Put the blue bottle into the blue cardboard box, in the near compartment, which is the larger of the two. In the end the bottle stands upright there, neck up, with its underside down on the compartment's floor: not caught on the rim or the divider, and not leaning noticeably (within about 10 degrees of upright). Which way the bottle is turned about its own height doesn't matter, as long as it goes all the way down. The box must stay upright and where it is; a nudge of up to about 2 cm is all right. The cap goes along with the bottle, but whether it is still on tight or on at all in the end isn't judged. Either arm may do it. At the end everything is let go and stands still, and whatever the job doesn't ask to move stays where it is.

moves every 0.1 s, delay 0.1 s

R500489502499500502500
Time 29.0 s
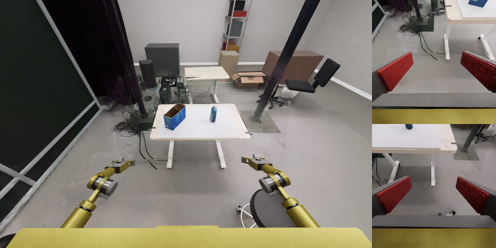C543 R613702377505568573600497497082e615644237 L395705374497569572600502502085e393644234 E500543

R495477504499499504500 L499499502
R496461507499498502500e533493517 L499499502
R496450508498498500500e540489527
R496444510498498499500
R495442511497498501500
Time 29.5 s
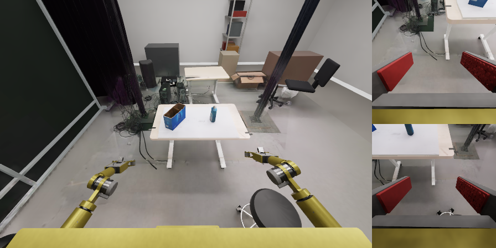C543 R614685378503571570600498497082e627640244 L395705374497569572600502502085e393644234 E500543

R495445511498498501500e529481541
R496449510499498500500e531477539
R498464507
R495476505499499500500
R495489502e509491512
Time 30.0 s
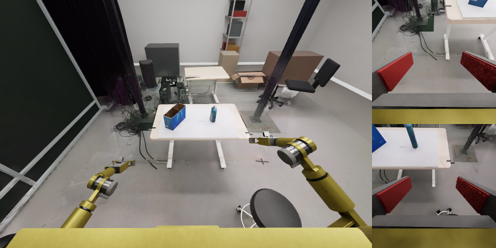C543 R614661383502574567600498498082e637633262 L395705374497569572600502502085e393644234 E500543

R495496502e508495503
R496499500
R496500500
R496500500
R495500499
R497500500
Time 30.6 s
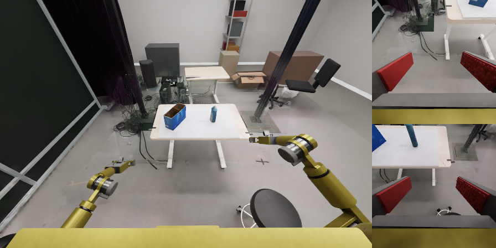C543 R614660383502575566600499498082e639631264 L395705374497569572600502502085e393644234 E500543

hold
B504503499
B507507499
B511510500
B513512500
B514513500
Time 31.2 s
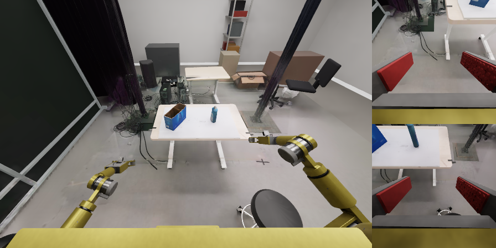C543 R613660383502575566600499499082e639631264 L395705374497569572600502502085e393644234 E500543

B515513500
B515513500
B515513500
B514513500
B514513500
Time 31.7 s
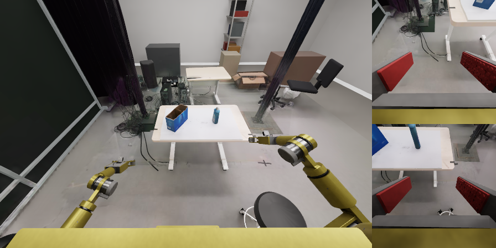C543 R613660383502575566600499499082e639631264 L395705374497569572600502502085e393644234 E500543

B514513500
B514513500
B514513500
B514513500
B514513500
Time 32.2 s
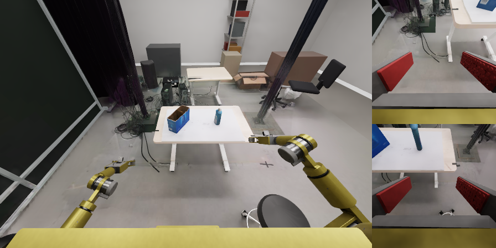C543 R613660383502575566600499499082e639631264 L395705374497569572600502502085e393644234 E500543

B515513500
B515513500
B515512500
B514513500
B514513500
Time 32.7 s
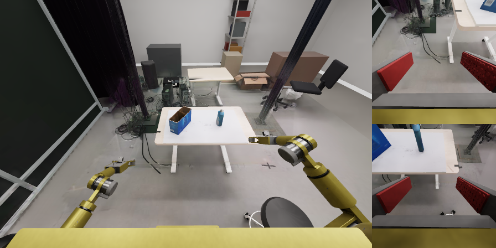C543 R613660383502575566600499499082e639631264 L395705374497569572600502502085e393644234 E500543

B514513500
B514513500
B514513500
B514513500
B515513500
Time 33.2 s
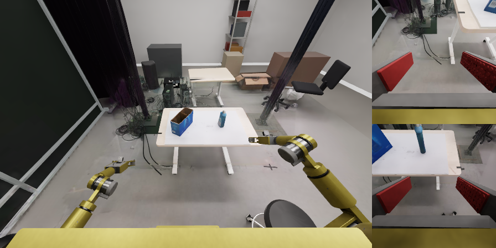C543 R613660383502575566600499499082e639631264 L395705374497569572600502502085e393644234 E500543

B515513500
B515512500
B514512500
B514513500
B514513500
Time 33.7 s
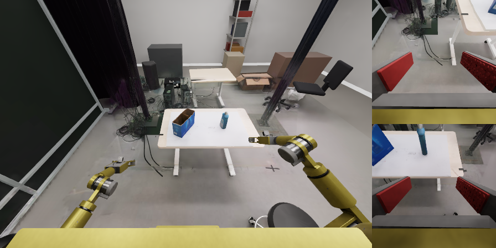C543 R613660383502575566600499499082e639631264 L395705374497569572600502502085e393644234 E500543

B514513500
B514513500
B514513500
B514513500
B515513500
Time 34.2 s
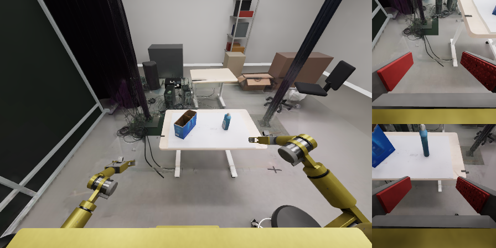C543 R613660383502575566600499499082e639631264 L395705374497569572600502502085e393644234 E500543

B515513500
B515513500
B514513500
B514513500
B514512500
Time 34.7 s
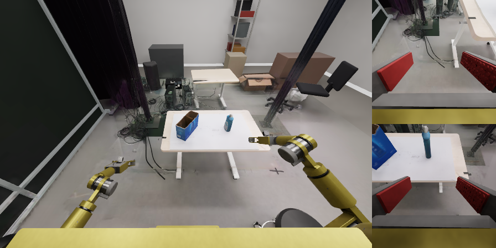C543 R613660383502575566600499499082e639631264 L395705374497569572600502502085e393644234 E500543

B514512500
B514513500
B514513500
B514513500
B515513500
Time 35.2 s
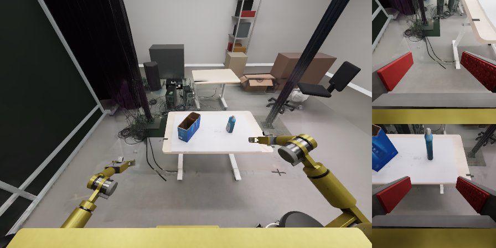C543 R613660383502575566600499499082e639631264 L395705374497569572600502502085e393644234 E500543

B515513500
B515513500
B514513500
B514513500
B514513500
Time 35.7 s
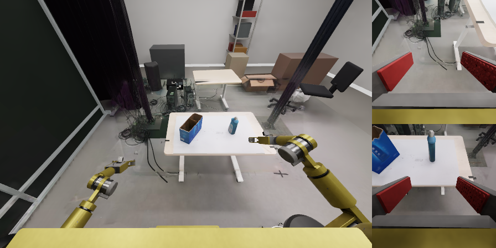C543 R613660383502575566600499499082e639631264 L395705374497569572600502502085e393644234 E500543

B514513500
B514513500
B514513500
B515512500
B515512500
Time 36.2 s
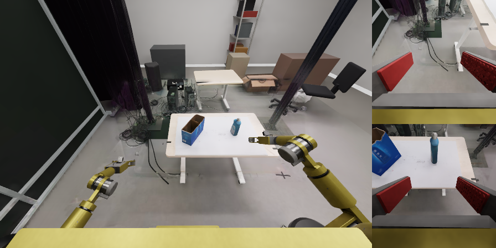C543 R613660383502575566600499499082e639631264 L395705374497569572600502502085e393644234 E500543

B515512500
B514513500
B514513500
B514513500
B514513500
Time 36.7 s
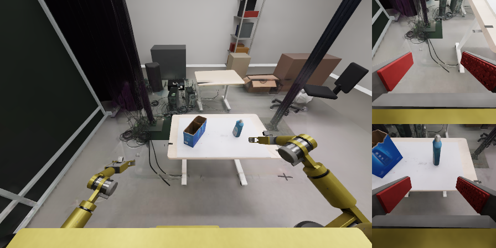C543 R613660383502575566600499499082e639631264 L395705374497569572600502502085e393644234 E500543

B514513500
B514513500
B514513500
B515513500
B515513500
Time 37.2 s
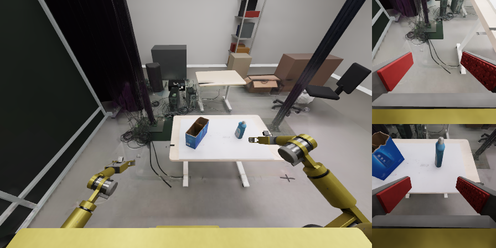C543 R613660383502575566600499499082e639631264 L395705374497569572600502502085e393644234 E500543

B515513500
B514513500
B514513500
B514513500
B514513500
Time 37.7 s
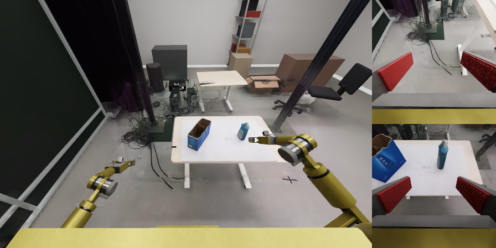C543 R613660383502575566600499499082e639631264 L395705374497569572600502502085e393644234 E500543

B514513500
B514513500
B514512500
B515512500
B515512500
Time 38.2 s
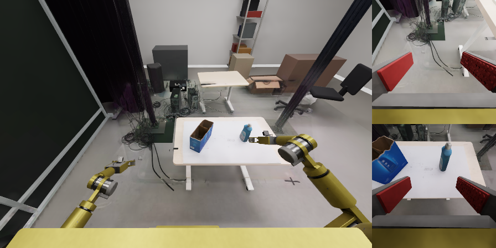C543 R613660383502575566600499499082e639631264 L395705374497569572600502502085e393644234 E500543

B515513500
B514513500
B514513500
B514513500
B514513500
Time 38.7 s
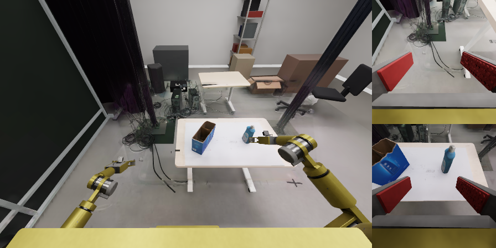C543 R613660383502575566600499499082e639631264 L395705374497569572600502502085e393644234 E500543

B514513500
B514513500
B515513500
B515513500
B515513500
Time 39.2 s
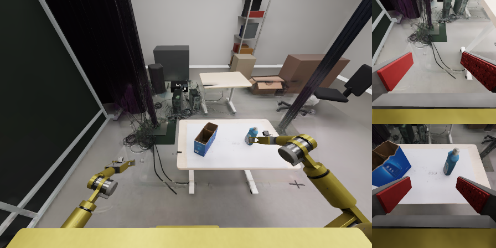C543 R613660383502575566600499499082e639631264 L395705374497569572600502502085e393644234 E500543

B514513500
B514513500
B514513500
B514513500
B514513500
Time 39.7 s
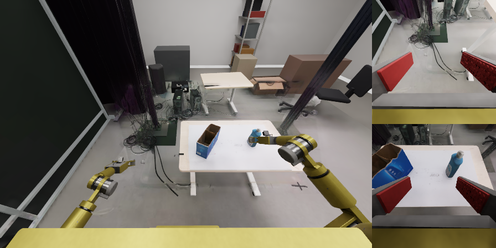C543 R613660383502575566600499499082e639631264 L395705374497569572600502502085e393644234 E500543

B514513500
B514513500
B515512500
B515512500
B515512500
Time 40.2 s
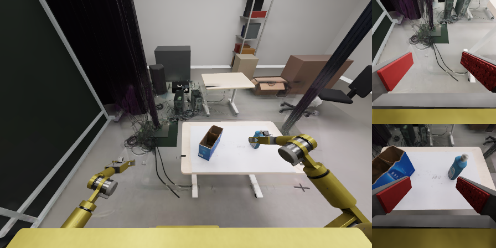C543 R613660383502575566600499499082e639631264 L395705374497569572600502502085e393644234 E500543

B514513500
B514513500
B514513500
B511510500
B507506500
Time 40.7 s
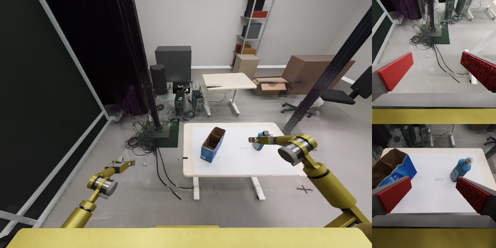C543 R613660383502575566600499499082e639631264 L395705374497569572600502502085e393644234 E500543

hold
hold
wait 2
R511502505500499500500
R522504510500498501500
R539507517500498500500e536478497
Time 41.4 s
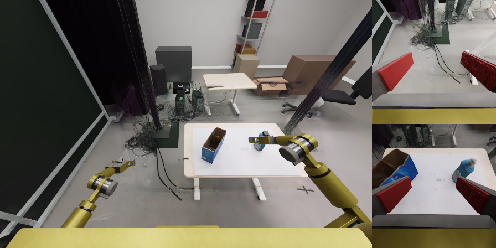C543 R615661385499575566600500501082e641629264 L395705374497569572600502502085e393644234 E500543

R550511523500497500500e545469499
R557511524500496499500
R557511524500497499500
R554511523500498499500e532464507
R549509522500498500500e534456511
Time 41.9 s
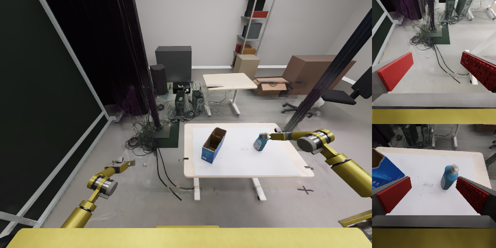C543 R641666397494574567600500508082e658616265 L395705374497569572600502502085e393644234 E500543

R539507514500498499500
R527504510
R512502505e513476506
R505499500e507487503
hold
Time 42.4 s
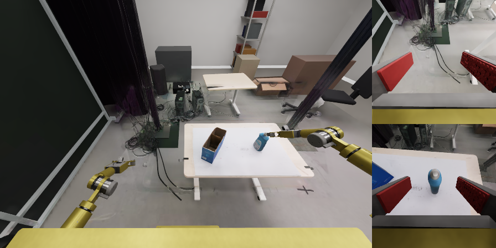C543 R655669403494574567600500510082e669600269 L395705374497569572600502502085e393644234 E500543

hold
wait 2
R500507507499501500485
R500514513499502500485
R498518518500503500477
R499521521500504500490e488497522
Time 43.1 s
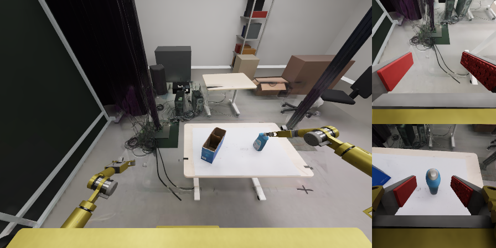C543 R656673407495575566600500507064e667600273 L395705374497569572600502502085e393644234 E500543

R498519519500503500493e492490522
R500515516
R500510512
R498507508
R499504504500501500460e501490508
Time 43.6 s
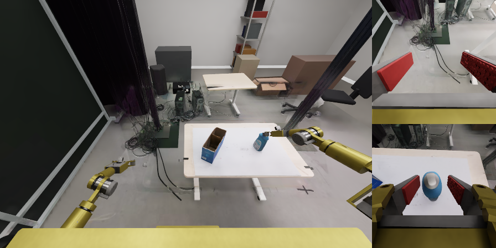C543 R656681415498575567600499504055e661600282 L395705374497569572600502502085e393644234 E500543

R500501501500501500460e504490504
R502500499499499499460
R500500500500500500471
R500500500500500500471
R500500499500500500471
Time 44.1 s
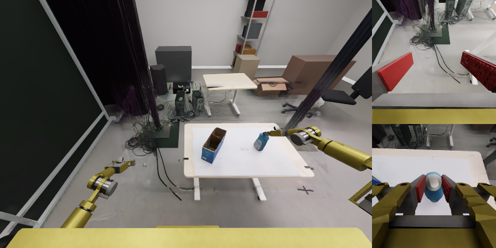C543 R655682416498575566600500504030e661597284 L395705374497569572600502502085e393644234 E500543

hold
hold
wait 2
R500489500
R499477500
R493461500500501500490
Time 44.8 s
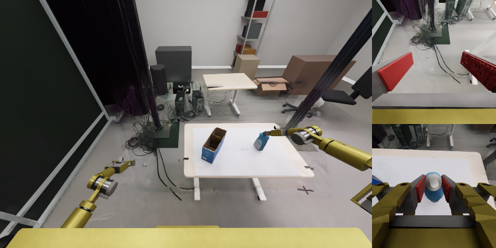C543 R655679416498575566600499504030e663596283 L395705374497569572600502502085e393644234 E500543

R488448499500503500490e515472500
R476444497501504500490e511476502
R468445495501506499490
R456452494500508499490
R448458494500508500490
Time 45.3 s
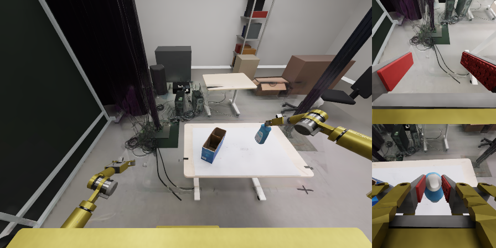C543 R644653413505575566600499493030e665588285 L395705374497569572600502502085e393644234 E500543

R441466493501509501490
R439472493501510500490
R435479492500510500490e447519534
R433481492501511500490e437520533
R430486491501511501490
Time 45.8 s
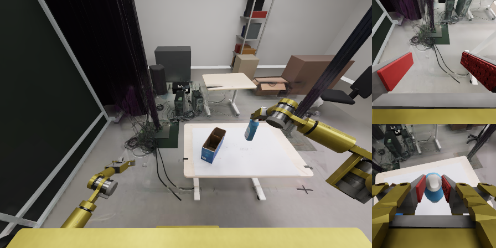C543 R613637409520575563596498472030e645593300 L395705374497569572600502502085e393644234 E500543

R432489490500511501490
R432491490500511501490e419509520
R430493490501511500490e412508512
R429498489500512501490
R431498489500511501490
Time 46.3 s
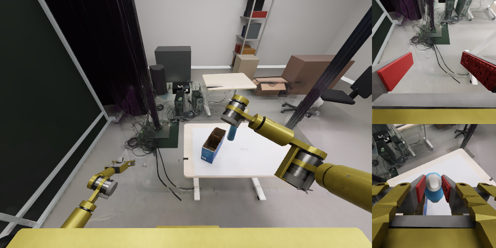C543 R578633403534575557586499450031e605595311 L395705374497569572600502502085e393644234 E500543

R439497491500509500490
R449499492500508500490e437479493
R463499494500506500490e454483492
R475500495500504500490
R488499498
